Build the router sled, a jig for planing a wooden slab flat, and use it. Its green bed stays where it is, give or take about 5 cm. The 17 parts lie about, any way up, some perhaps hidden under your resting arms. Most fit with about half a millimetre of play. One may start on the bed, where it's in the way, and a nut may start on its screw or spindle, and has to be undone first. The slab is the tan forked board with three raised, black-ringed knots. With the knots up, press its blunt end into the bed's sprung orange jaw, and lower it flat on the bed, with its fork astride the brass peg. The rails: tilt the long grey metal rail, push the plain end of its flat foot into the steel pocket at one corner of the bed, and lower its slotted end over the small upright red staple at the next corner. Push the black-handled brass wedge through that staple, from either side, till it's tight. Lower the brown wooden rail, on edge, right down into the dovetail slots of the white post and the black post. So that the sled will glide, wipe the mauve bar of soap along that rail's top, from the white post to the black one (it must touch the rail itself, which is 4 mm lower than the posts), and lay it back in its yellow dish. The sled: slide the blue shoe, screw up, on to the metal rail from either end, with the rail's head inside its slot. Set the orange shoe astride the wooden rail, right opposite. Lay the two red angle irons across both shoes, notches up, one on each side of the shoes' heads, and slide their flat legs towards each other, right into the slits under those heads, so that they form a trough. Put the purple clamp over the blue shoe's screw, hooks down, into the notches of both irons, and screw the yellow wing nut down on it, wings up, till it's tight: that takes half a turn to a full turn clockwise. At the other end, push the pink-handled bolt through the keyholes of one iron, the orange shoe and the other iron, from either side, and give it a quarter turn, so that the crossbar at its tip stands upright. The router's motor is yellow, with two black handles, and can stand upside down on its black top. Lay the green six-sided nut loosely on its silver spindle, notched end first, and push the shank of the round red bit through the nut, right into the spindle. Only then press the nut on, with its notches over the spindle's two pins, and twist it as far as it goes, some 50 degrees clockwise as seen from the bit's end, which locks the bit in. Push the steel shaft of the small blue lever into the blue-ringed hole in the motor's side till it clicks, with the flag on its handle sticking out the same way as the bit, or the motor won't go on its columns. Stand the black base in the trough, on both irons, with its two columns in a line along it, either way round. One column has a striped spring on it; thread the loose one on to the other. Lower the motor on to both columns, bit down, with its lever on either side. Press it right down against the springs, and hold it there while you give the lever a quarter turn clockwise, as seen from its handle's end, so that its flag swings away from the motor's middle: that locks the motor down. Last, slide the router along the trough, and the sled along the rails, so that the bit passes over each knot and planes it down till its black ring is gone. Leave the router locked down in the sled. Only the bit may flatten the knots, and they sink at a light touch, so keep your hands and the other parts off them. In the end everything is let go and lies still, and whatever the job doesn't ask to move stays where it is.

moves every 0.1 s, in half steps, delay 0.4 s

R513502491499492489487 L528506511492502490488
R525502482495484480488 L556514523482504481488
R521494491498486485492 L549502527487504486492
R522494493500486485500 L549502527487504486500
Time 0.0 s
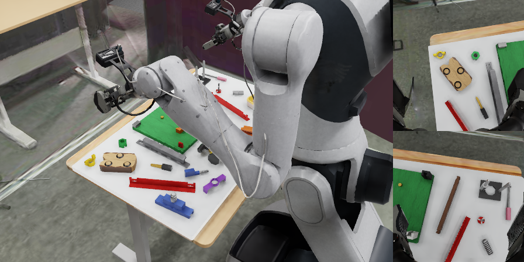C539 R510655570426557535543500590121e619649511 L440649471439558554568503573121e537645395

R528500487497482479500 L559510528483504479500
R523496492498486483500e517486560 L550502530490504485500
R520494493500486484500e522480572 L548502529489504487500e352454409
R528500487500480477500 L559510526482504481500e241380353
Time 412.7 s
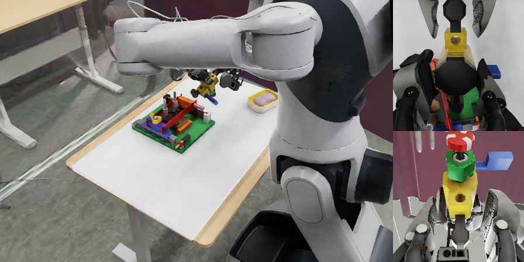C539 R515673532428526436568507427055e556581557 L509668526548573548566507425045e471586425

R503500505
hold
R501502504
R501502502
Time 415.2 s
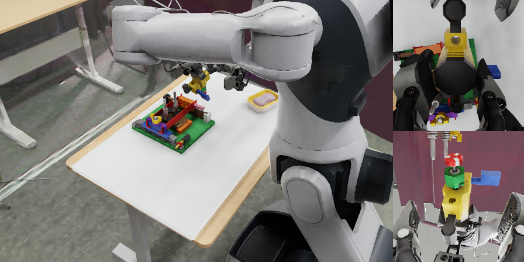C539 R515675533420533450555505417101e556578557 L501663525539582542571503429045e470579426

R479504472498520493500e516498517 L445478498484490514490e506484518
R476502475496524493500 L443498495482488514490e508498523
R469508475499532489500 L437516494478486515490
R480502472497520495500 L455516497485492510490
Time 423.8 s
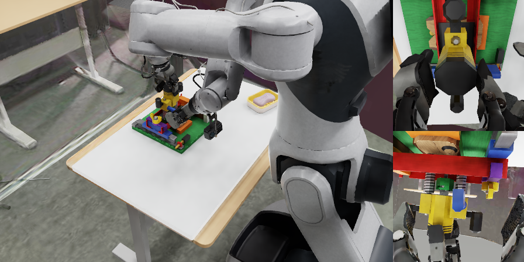C539 R484691505451570551435509425107e539592523 L477681522516597520581498441045e476583440

L501516498
L501514498
L501512498
L501508498
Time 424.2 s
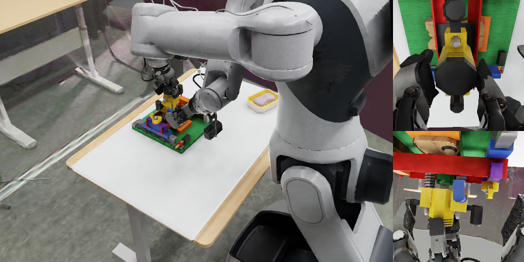C539 R484691505451570551435509425107e539592523 L477683523516597520581498441045e477585440

L501504496
L501502496
L501502498
hold
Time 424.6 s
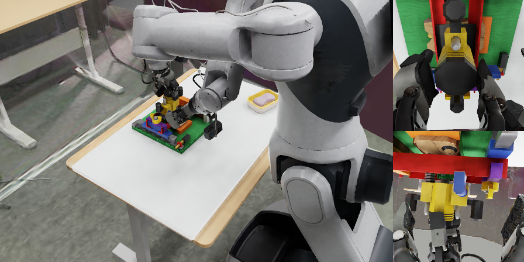C539 R484691505451570551435509425108e539592523 L477685523516597520581498441045e477586441

L501502498
L501502498
L501502498
L501502498
hold
hold
hold
hold
hold
L501502498
L501504498
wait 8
R494508509499500498460
R486514515499500498460
R487516519500500500460
R492516516500500500461
R497512510501502498472
R497510510501502498486
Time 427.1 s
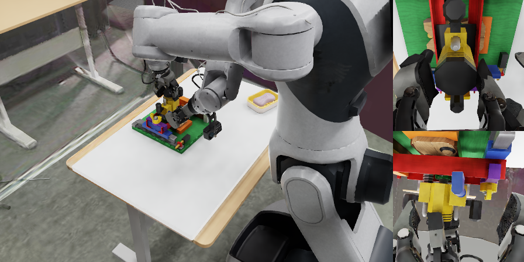C539 R483692505451571550435508424087e539592523 L477686523516597520581498441045e477586441

R496512507
R496512509
R496512509
R496512507
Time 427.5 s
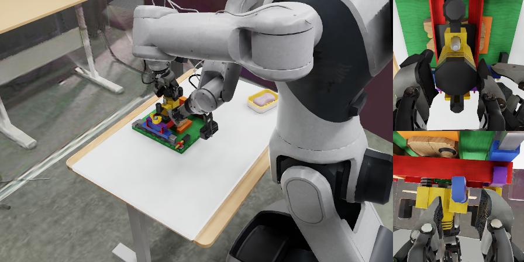C539 R481694508451571550435508425040e539593523 L477686523516597520581498441045e477586441

R499508504500500500461
R502504501500500500461
R504502499500500500474
R504502501500500500486
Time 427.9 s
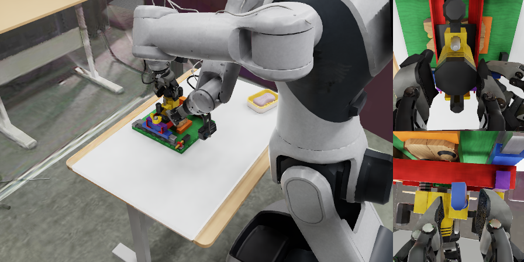C539 R480696509451571550435509425039e539594523 L477686523516597520581498441045e477586441

R504502501501500498486
R504502501501500498486
R504502501
R504502501
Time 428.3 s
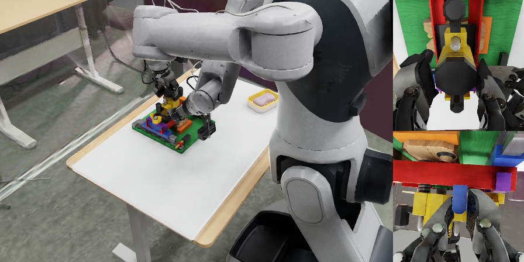C539 R479696509451571550435508424014e540594523 L477686523517597520581498441045e477586441

R504502501
R504502501
R502502501
R502502501
hold
R502502501
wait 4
R501502498487500509490
R501500498475500518490
R500500500467500522490
R498498499465500522490
R500498500468500520490e529510563
R500498500468502520490e532516560
